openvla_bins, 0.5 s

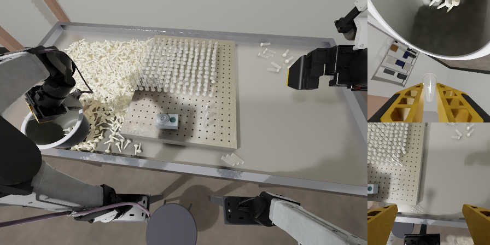R 288 -93 307, 3 -8 100, 100 3 -3, 94. L -463 -24 459, -76 48 43, 53 85 0, 14. Camera 608, -1 -43 -90

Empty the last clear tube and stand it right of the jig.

128 128 128 128 128 128 255 184 128 140 187 149 124 24
